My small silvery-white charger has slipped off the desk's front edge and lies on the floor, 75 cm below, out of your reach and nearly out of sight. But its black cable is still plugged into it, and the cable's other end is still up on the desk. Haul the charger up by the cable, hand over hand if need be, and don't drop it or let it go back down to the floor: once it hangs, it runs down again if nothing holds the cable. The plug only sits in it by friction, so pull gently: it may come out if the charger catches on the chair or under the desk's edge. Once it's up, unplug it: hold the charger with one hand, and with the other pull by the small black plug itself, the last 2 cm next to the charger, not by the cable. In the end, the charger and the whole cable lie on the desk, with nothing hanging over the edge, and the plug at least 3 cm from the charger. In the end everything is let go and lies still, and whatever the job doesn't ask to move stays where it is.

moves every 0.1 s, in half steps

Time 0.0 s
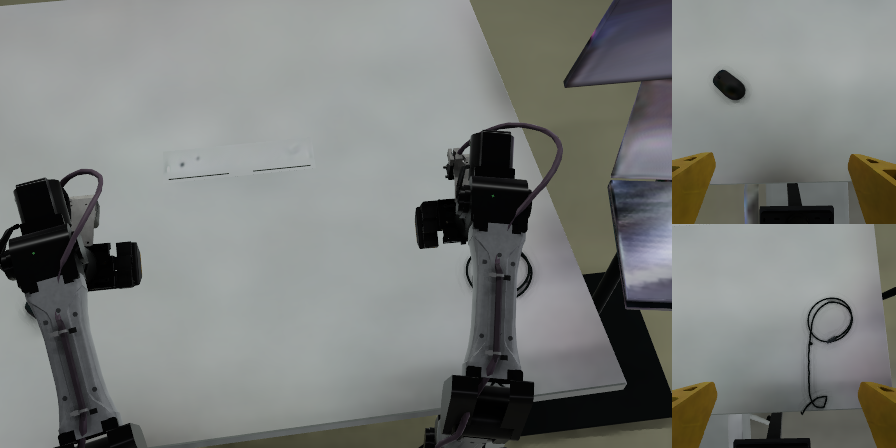C556 R546763425494589546599501511094 L412762406496589546599498512094

R503508488498502500460
R508516479496506500460
R514530455494512501467
R521532438494518501485
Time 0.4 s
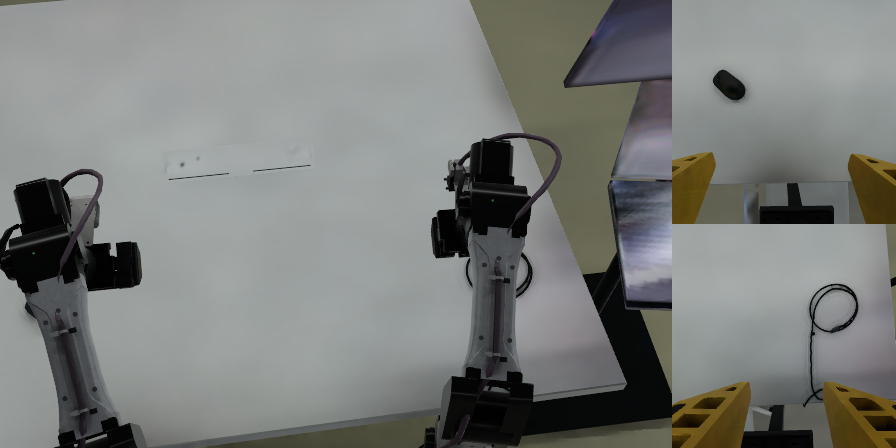C556 R547768420495591541600502508044 L412762406496589546599498512094

R522528436496520502493
R521530438494520499500
R524538434492520499500
R526542430490522499500
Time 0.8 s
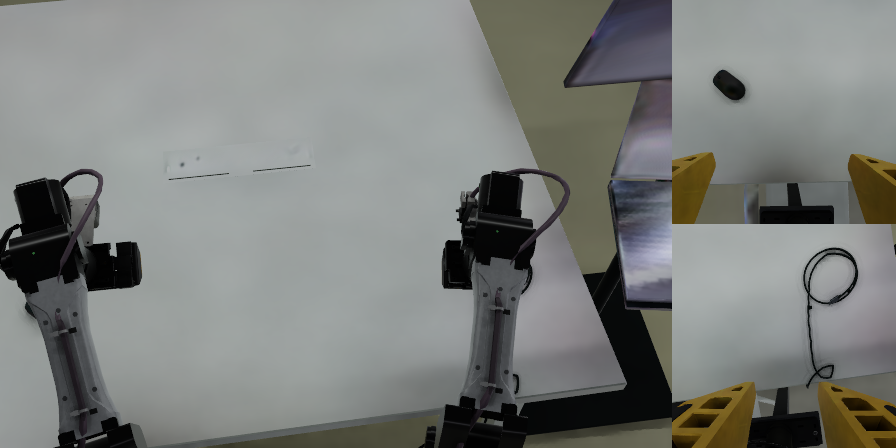C556 R550775410497593536600503499041 L412762406496589546599498512094

R520526452494516499500
R520524454494516499500
R521534446492518499500
R524544432490520499500
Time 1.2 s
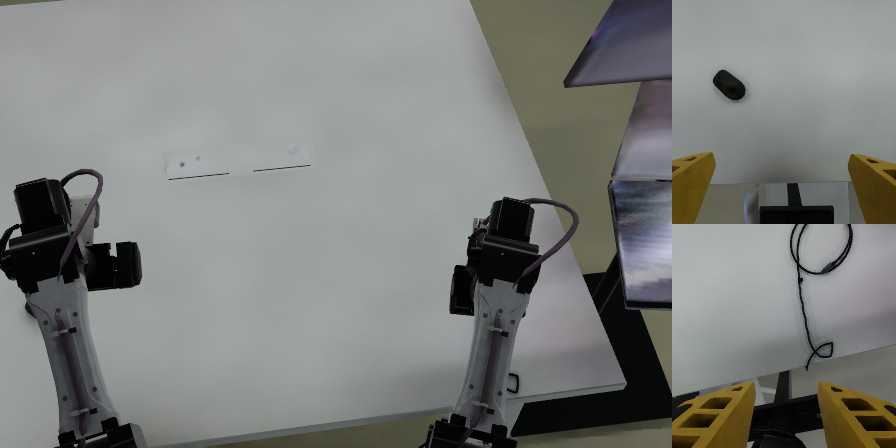C556 R553781401500595530599504489041 L412762406496589546599498512094

R516526451496514498500
R518526453494512497500
R521536448492512499500
R524548434488516499500
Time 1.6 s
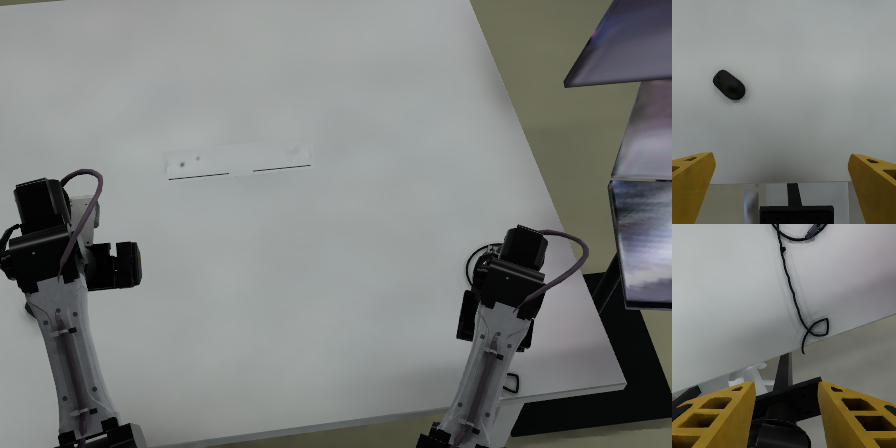C556 R556788392502597525597504478041 L412762406496589546599498512094

R514530455494508499500
R511536465494504497500
R515552467494504497500
R517566461494508497500
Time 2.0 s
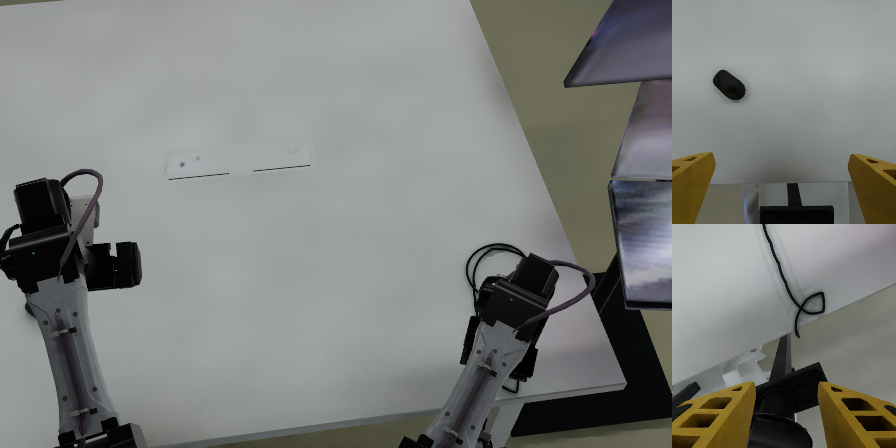C556 R558796384502598520596504471041 L412762406496589546599498512094

R514542477
R511536493
R511538507502496496500
R509544507
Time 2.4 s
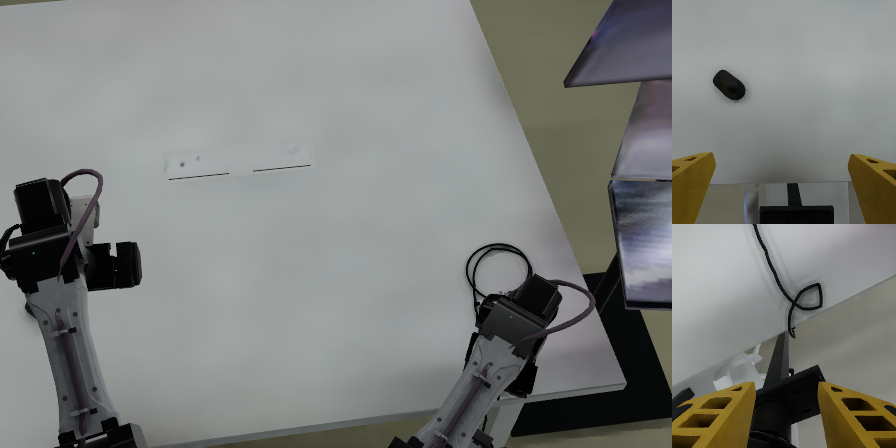C556 R559803382504598520595503469041 L412762406496589546599498512094

R508536505
R506528505
R506524505
R506514505
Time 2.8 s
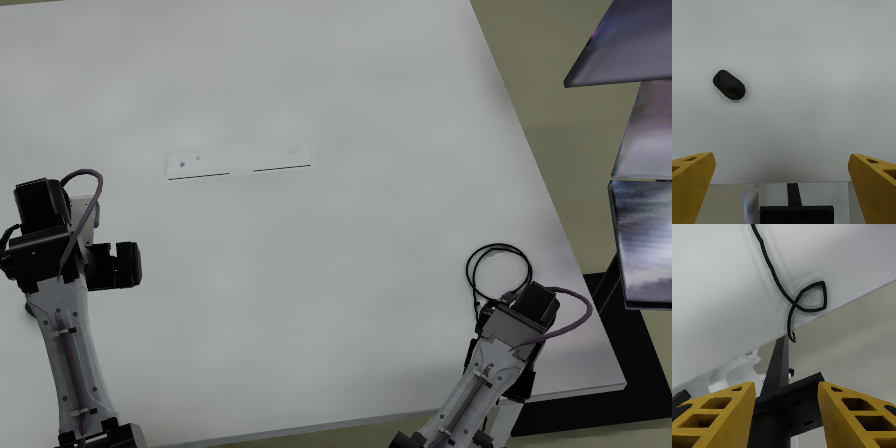C556 R560809383503598519595503469041 L412762406496589546599498512094

R505510506
R507510507
R505514506
R505516506
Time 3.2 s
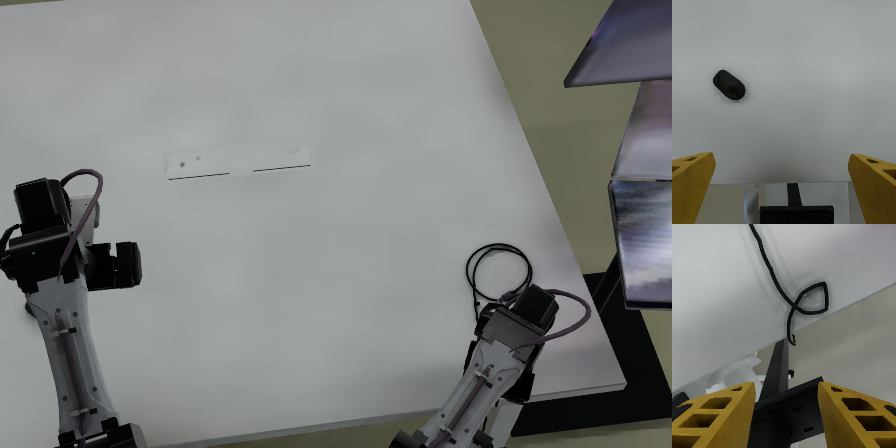C556 R560811383503598519595503469041 L412762406496589546599498512094

R505514506
R503508506
R504504504
R506500505
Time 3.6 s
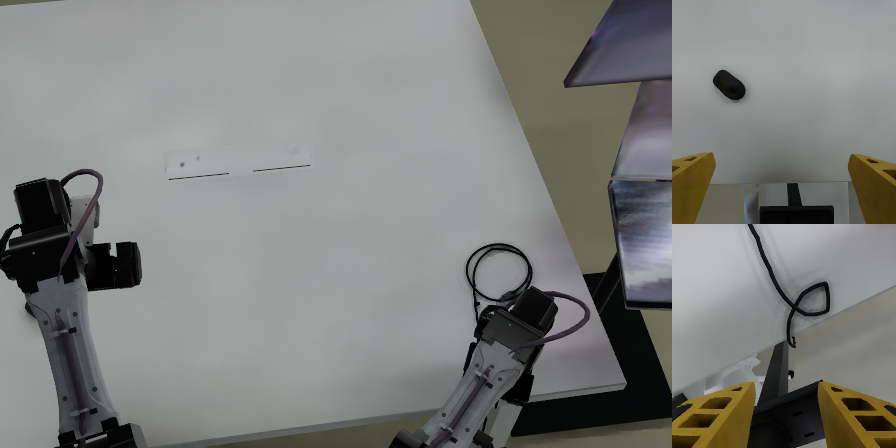C556 R560813383503598519595503469041 L412762406496589546599498512094

R506500505
R506500505
R503500506
R502500502
R502500502
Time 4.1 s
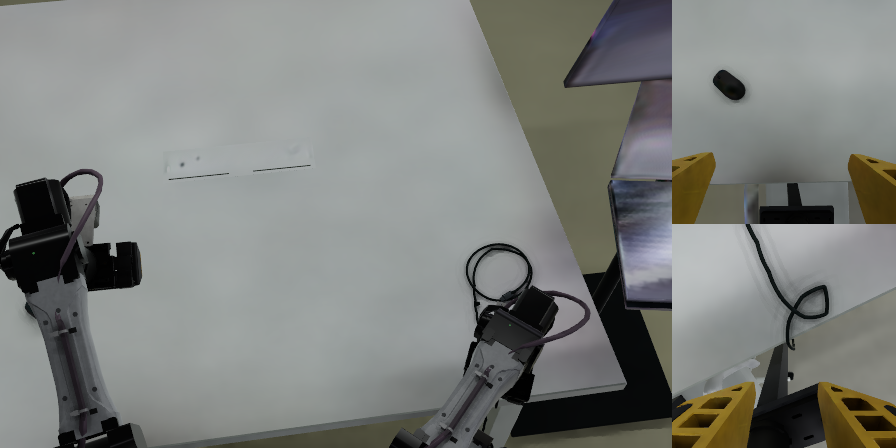C556 R561813384504598520595502469041 L412762406496589546599498512094

hold
R504516504500500498482
R503532506500502498482
R501558506498504500491
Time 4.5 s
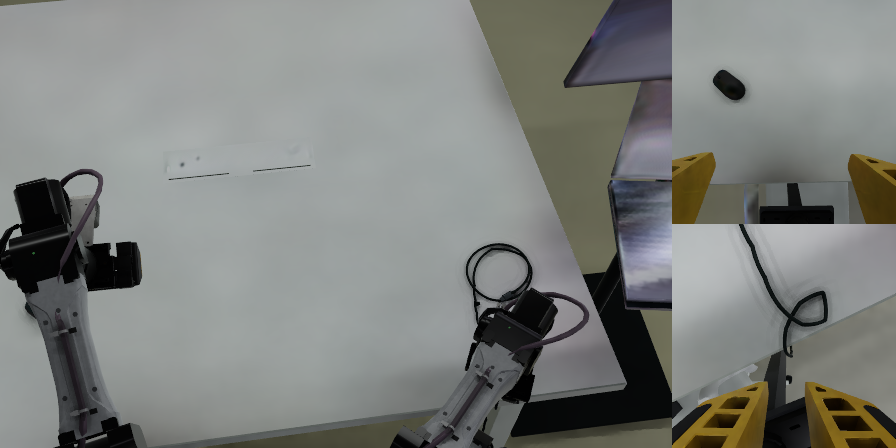C556 R562817385506598521595501470023 L412762406496589546599498512094

R499568508498506502500
R497566506496506504500
R498554504496506504500
R500542504498506502500
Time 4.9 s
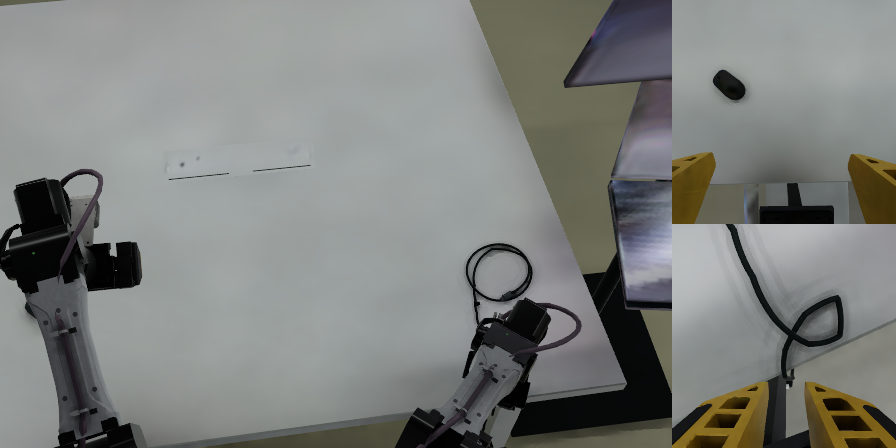C556 R562827387505598520595501469023 L412762406496589546599498512094

R498534504
R498528502
R498522502
R498514502
